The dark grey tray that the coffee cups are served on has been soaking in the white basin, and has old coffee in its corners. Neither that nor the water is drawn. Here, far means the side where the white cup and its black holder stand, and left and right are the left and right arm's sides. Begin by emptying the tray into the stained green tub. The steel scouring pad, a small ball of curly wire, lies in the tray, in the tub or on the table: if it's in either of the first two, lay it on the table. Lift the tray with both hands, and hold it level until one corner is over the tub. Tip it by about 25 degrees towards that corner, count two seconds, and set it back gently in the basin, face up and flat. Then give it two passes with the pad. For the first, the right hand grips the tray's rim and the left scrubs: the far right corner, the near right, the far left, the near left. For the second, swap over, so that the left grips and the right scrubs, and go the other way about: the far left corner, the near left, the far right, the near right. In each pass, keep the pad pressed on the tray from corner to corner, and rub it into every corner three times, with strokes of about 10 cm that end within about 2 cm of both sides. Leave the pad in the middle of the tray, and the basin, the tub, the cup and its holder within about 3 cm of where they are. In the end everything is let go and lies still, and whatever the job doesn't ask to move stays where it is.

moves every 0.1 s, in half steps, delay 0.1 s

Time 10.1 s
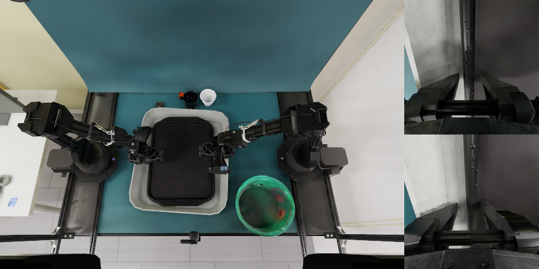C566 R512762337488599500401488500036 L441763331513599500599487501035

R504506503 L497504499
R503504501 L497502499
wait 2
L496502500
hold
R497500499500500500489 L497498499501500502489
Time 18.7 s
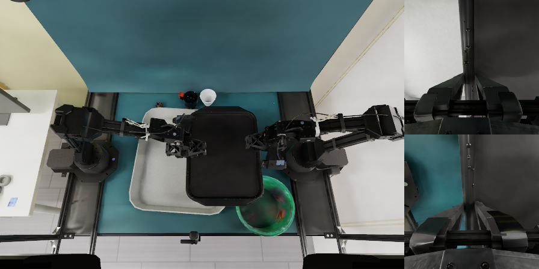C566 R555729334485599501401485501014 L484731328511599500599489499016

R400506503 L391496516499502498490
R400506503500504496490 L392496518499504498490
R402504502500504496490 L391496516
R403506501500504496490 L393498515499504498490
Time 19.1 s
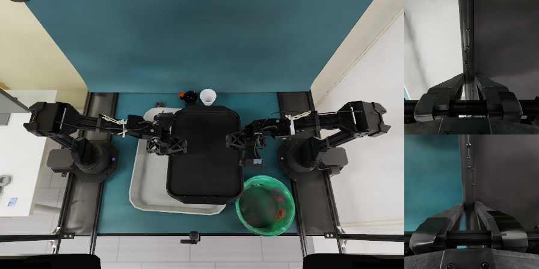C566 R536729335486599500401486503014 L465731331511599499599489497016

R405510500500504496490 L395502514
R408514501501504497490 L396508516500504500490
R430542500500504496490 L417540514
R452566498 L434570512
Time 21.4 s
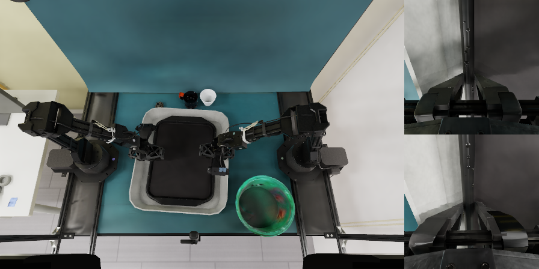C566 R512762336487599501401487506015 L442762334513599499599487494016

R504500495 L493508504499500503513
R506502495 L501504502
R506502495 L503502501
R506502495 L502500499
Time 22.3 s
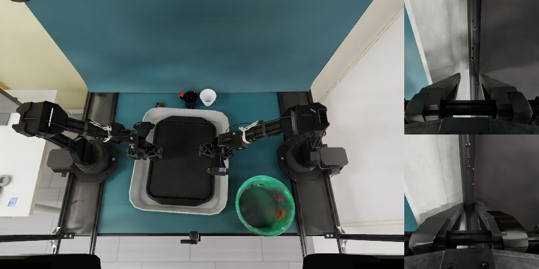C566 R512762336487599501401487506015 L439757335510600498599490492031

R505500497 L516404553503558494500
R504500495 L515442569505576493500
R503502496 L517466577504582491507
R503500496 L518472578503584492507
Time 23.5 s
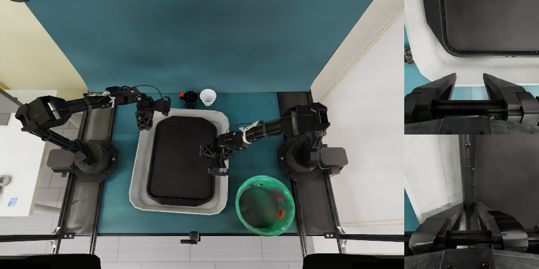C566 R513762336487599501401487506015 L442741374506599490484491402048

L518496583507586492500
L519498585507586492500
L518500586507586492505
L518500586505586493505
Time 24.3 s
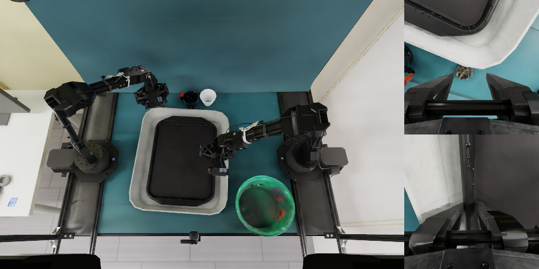C566 R513762336487599501401487506015 L444746400501600491405498469057

L513488543506536495500
L511484521504514495500
L512482510504502495500
L511482508
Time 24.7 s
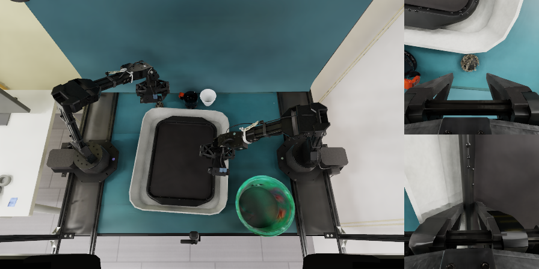C566 R513762336487599501401487506015 L444747406499600492401498490057

L511482508504500495500
L511482508504500495500
L509486504
L507488501
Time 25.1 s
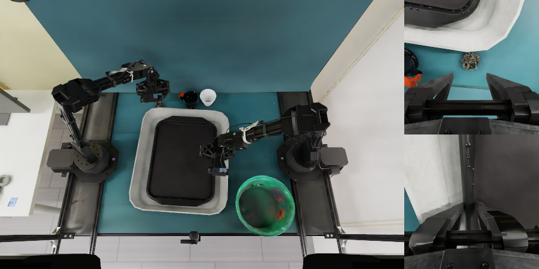C566 R513762336488599501401487506015 L445746407500600493401499490057

L504488500
L504490500
L504494498
hold
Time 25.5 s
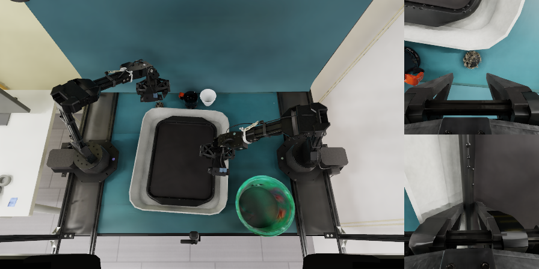C566 R513762336488599501401487506015 L445745407501600493401500490057

hold
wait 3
L497528499
L494556501
L491586496
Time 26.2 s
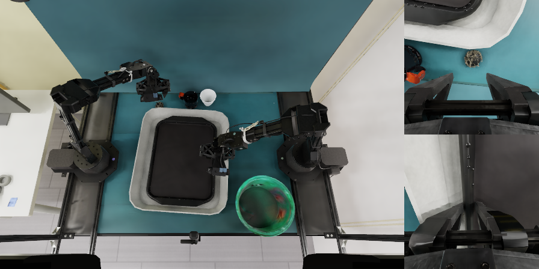C566 R513762336488599501401488506015 L446746407502600495401502490057

L487606493495500503500
L487592493495500503500
L487574493496500505500
L487556493496500505500
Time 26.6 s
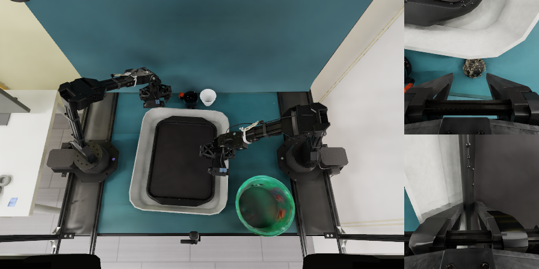C566 R513762336488599501401488506015 L446760408503600495401503490057

L487548493496500505500
L486536491496500505500
L486526491
L486520491496500505500
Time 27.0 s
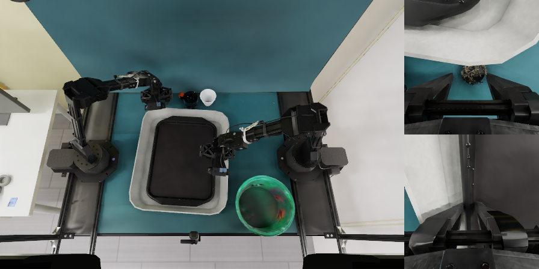C566 R513762336488599501401488506015 L446763408503600496401502490057

L486520491496500505500
L486518491
L489514492
L492508497
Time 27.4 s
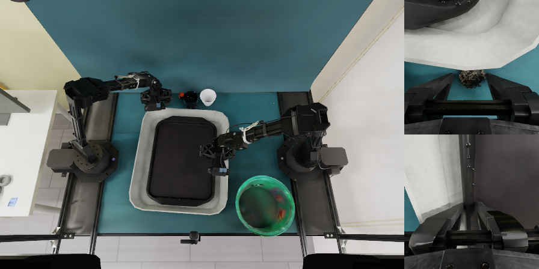C566 R513762336488599501401488506015 L445765407502600494401501490057

L495506498
L493506499
L495508498
L496506500
L495506498
L495506498
L493508499
L492506497
L495508498
L496506500
L495506498
L495494498
L495482498
L495482498
L497484504
L501486506
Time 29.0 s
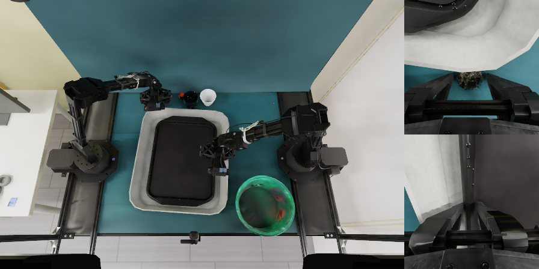C566 R513762336488599501401488506015 L444764406500600492400500490057

L501486506
L501486506
L501486506
L501490506
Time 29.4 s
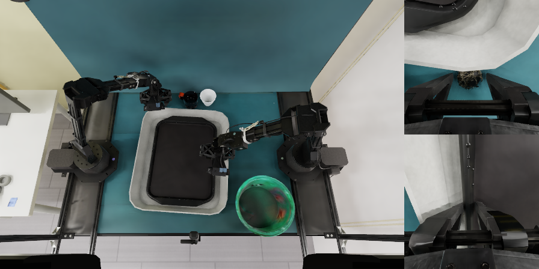C566 R513762336488599501401488506015 L444763406500600493400500490057

L500494504
L500496504
hold
hold
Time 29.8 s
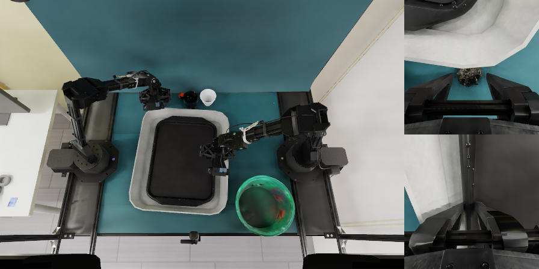C566 R513762336488599501401488506015 L444763406501600493400500490057

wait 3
L501500502500500500460
L503500501500500500460
L501500502500500500460
L500502500499500498471
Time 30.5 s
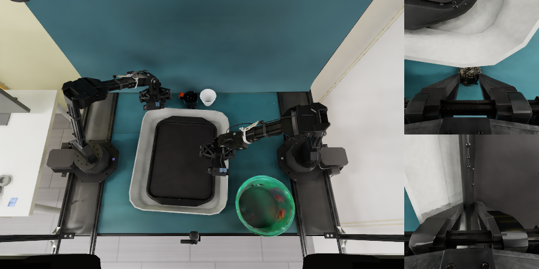C566 R513762336488599501401488506015 L444763407501600493400500490030

L503500501499500498471
L500502500500500500471
L502464504
L501428502
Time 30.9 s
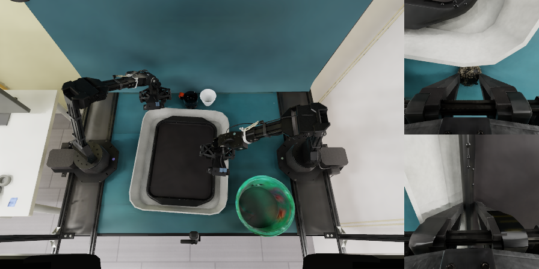C566 R513762336488599501401488506015 L444762407501600493400500490030

L502382504
L500358504500496500490
L504396478499472498490
L509444452496450497490
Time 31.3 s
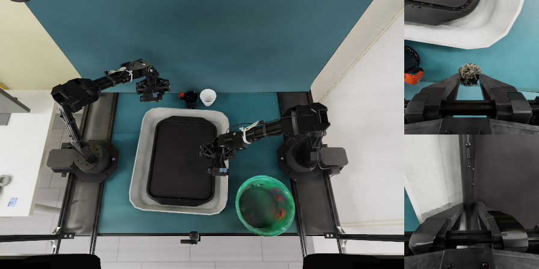C566 R513762336488599501401488506015 L444743407501600493401501487030

L514484432494440497490
L518502418491438496490
L518506418493438495490
L517508419493438495490
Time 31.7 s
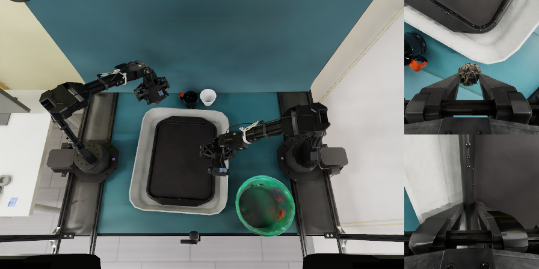C566 R513762336488599501401488506015 L447737398508599493414503450030

L515510420494438497490
L515510420494438497490
L517508421494438497490
L516510422493438495490
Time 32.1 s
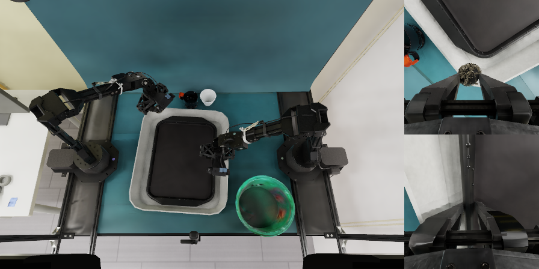C566 R513762336488599501401488506015 L450737386514599495442504418030

L522516421493440495490
L530520419492440493490
L565542421492450489490
L595560423492460484490
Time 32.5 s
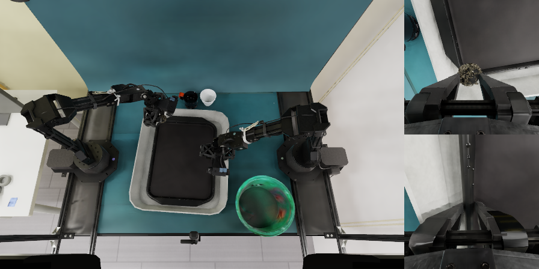C566 R513762336488599501401488506015 L457738372523597498484502401030

L617578439493478481490
L624588451494492480490
L621584464497496481490
L616582467498498483490
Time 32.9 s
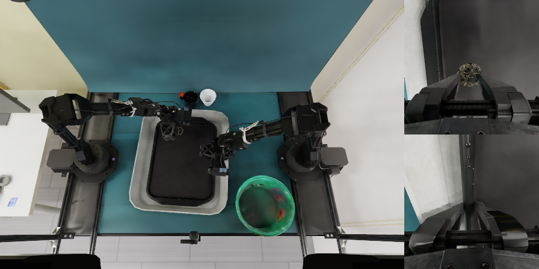C566 R513762336488599501401488506015 L476749364533594498494500400030

L584570470499500489490
L553562472499500494490
L525540483
L511522490
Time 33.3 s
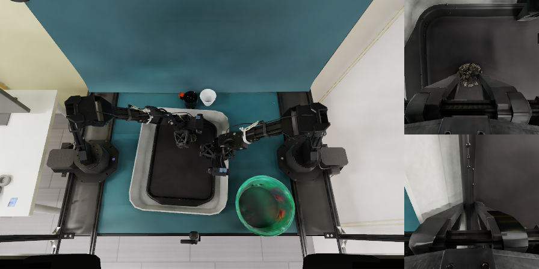C566 R513762336488599501401488506015 L489760360539592497495499400030

L506510495
L503510494
L503510494
L502510495
L501508493
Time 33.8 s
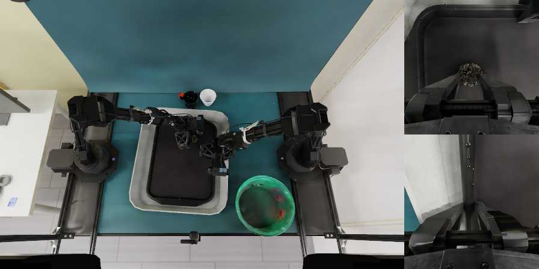C566 R513762336488599501401488506015 L489761359540592497495499400030

L502504495
L500506496
L499504494
L498504496
L498504496
L498504496
L498504496
L513504511
L527506526501498502490
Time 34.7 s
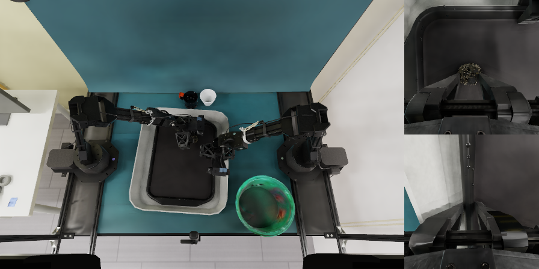C566 R513762336488599501401488506015 L490761359540592497495499400030

L559508553
L587506576
L580506580
L561506574
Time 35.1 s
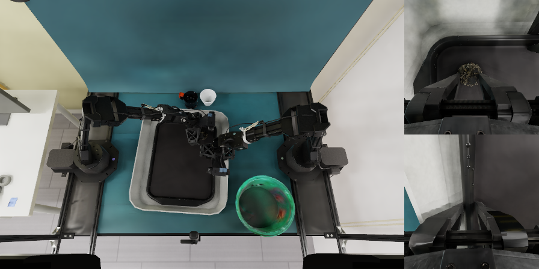C566 R513762336488599501401488506015 L504761365541591497494500400030

L513502516499500503490
L473494465501504502490
L425496433
L394494418
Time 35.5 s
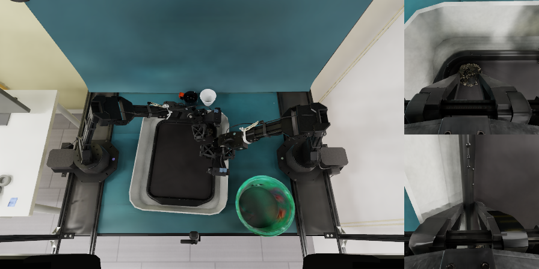C566 R513762336488599501401488506015 L506761367541591497493500400030

L396502430
L410510448
L460510505499494503490
L504506555499490503490
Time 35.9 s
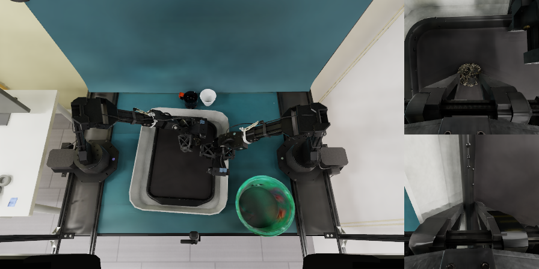C566 R513762336488599501401488506015 L493761356541591497492500400030

L550508582497492504490
L583506603498492501490
L578506593501494502490
L562506576
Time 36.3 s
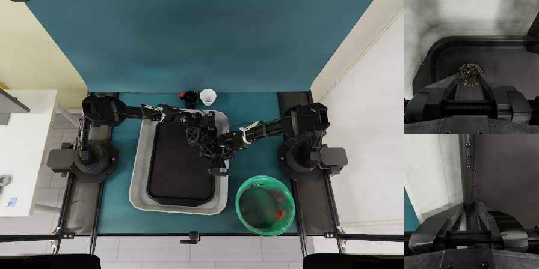C566 R513762336488599501401488506015 L504761365541591497494499400030

L513500516502502504490
L473494465501504502490
L426494432
L394494418
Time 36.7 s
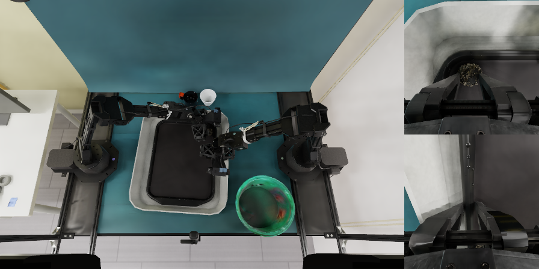C566 R513762336488599501401488506015 L506761367541591497494500400030

L397502427
L409508446
L460508505499494503490
L504508555499490503490
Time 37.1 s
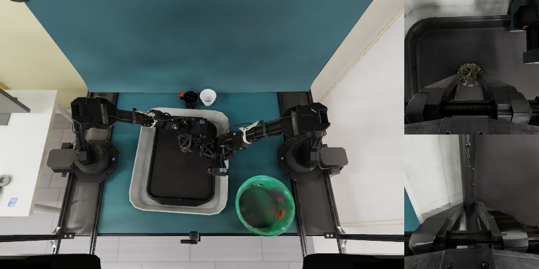C566 R513762336488599501401488506015 L493761356541591497492500400030

L551508584499492503490
L583506603501492502490
L575508592
L560506577
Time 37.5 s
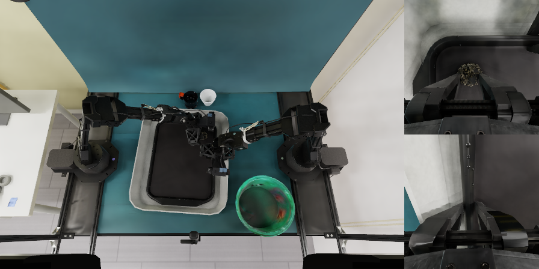C566 R513762336488599501401488506015 L503761365541591497494500400030

L514500518499500503490
L474494464499506503490
L427492434
L394492418
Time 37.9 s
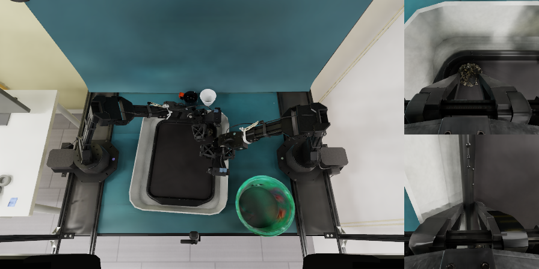C566 R513762336488599501401488506015 L506761367541591497494500400030

L397498427
L409498446
L424500427502500508490
L431502403500498513490
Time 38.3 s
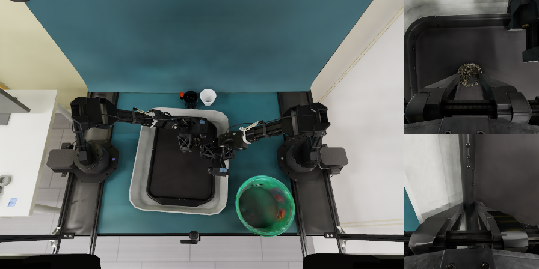C566 R513762336488599501401488506015 L491761354539592497493499400030

L444504376501504515490
L450508370503506514490
L467508373504504507490
L479508373503504501490
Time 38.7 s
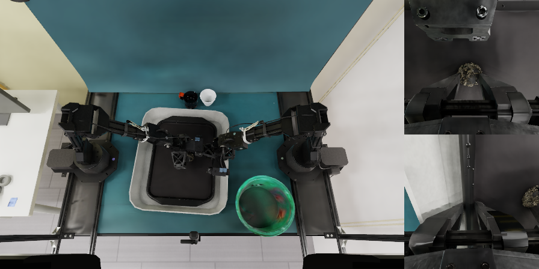C566 R513762336488599501401488506015 L485761333534594497494499400030

L496508371502504495490
L510506371502504490490
L524510399502506495490
L539508428501506497490
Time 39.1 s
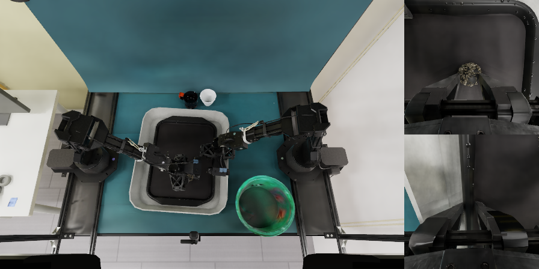C566 R513762336488599501401488506015 L486761310538593496494498400030

L563508431
L584506423
L576506425
L561504435
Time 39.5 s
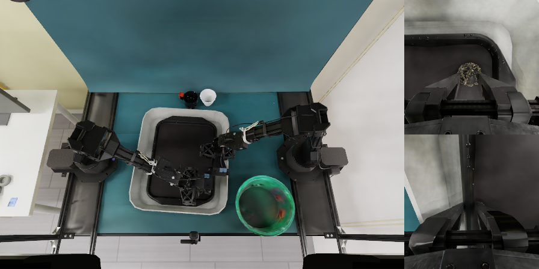C566 R513762336488599501401488506015 L498761297539592495492498400030

L518498500503496501490
L482494557501492502490
L439492586501492502490
L411492610501494502490
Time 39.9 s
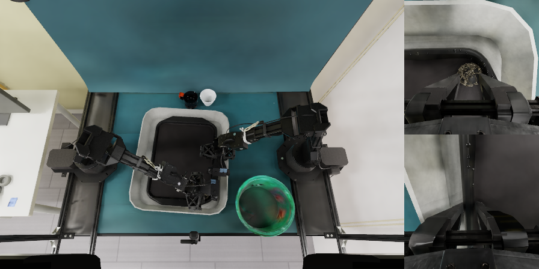C566 R513762335488599500401488506015 L501761295539592496493498400030

L411502603
L424508587
L452508554
L474504532
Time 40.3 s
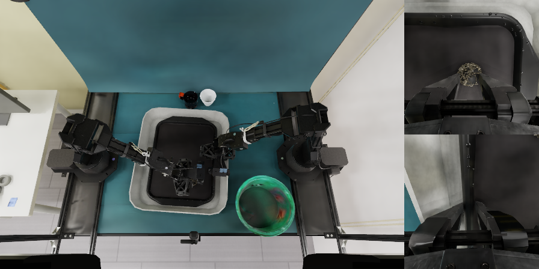C566 R513762335488599500401488506015 L489761309539592496495498400030

L483504520
L490500519
L489502517
L492502515
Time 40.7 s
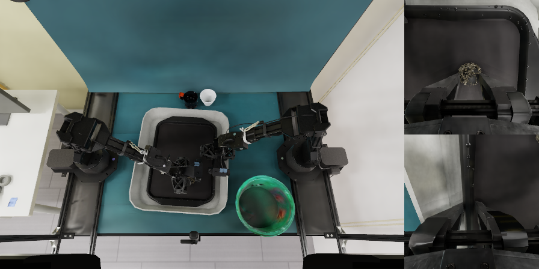C566 R513762335488599500401488506015 L487762310539592496495498400030

L494502510
L497500506
hold
hold
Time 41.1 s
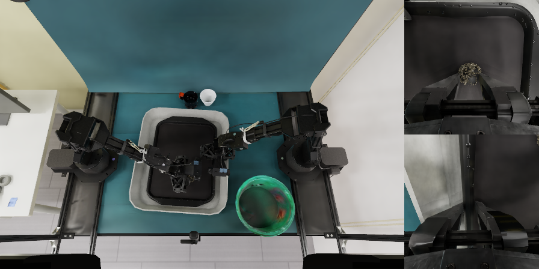C566 R513762335488599500401488506015 L486762312538592497496498400030

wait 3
L518504466500504500490
L534508431500508500490
L567508400500508500490
L588508380499508498490
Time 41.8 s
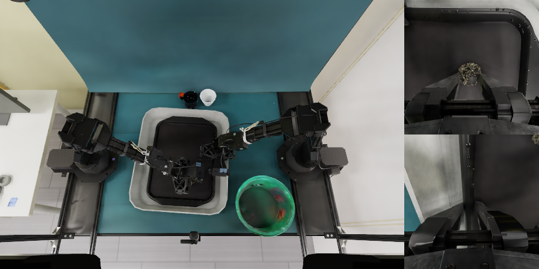C566 R513762335488599500401488506015 L490762308538593498495499400030

L577508388498506501490
L564508406
L522502473498500501490
L487494532499494498490
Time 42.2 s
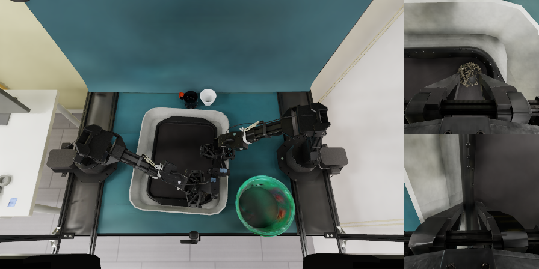C566 R513762335488599500401488506015 L502762295538593497493500400030

L445494567
L416496589
L418504581
L430510561
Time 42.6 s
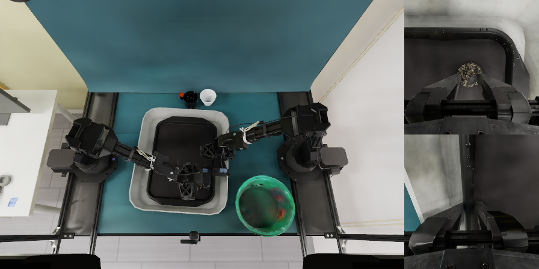C566 R513762335488599500401488506015 L491761308539592498496499400030

L475510495498506501490
L513510439499510503490
L556508403499508503490
L584508380498508501490
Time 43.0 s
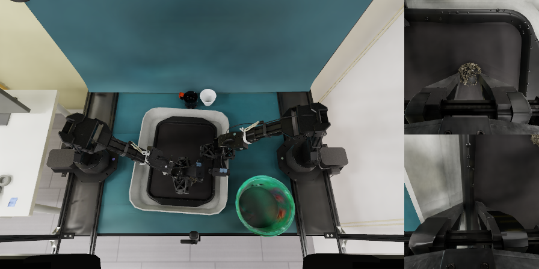C566 R513762335488599500401488506015 L490762309538592498495500400030

L579508387498506501490
L564508406
L520502474500500500490
L487496532499496498490
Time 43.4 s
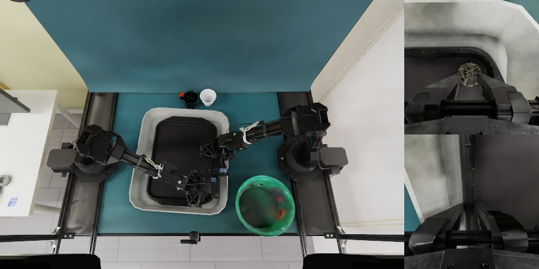C566 R513762335488599500401488506015 L503762295537593497494500400030

L443496568
L414496590
L417498579
L431500558
